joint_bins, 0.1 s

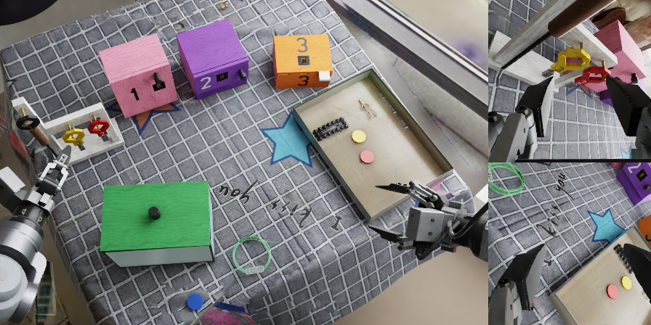R joints 19 -11 -91 128 20 4 -12, 340 -205 171, 54 60 -59, 83 -30 46, 70. L joints 147 9 -75 -111 -138 -23 0, 532 330 164, 87 -22 -44, 20 -64 74, 49. Camera 109 68 987, 40 -7 -92, -17 -99 0

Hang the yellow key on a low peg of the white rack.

128 128 128 128 128 128 128 182 126 118 128 121 134 131 125 127
